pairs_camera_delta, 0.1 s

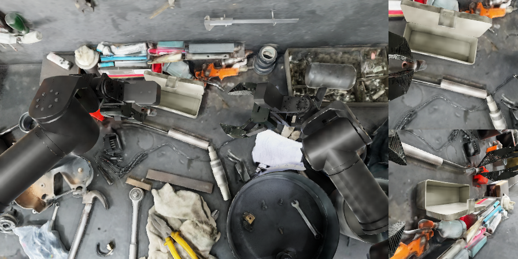R 75 -57 944, -75 -8 65, 28 -94 21, 87. L -135 -52 918, 31 12 94, -5 99 -11, 14. Camera 990, 0 -22 -98

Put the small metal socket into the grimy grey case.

R: position x=+0 y=+0 z=+0 rotation rx=+0.0 ry=+0.1 rz=+0.0 grip=+1 | L: position x=+37 y=-15 z=+1 rotation rx=-3.1 ry=+7.9 rz=-18.7 grip=-14
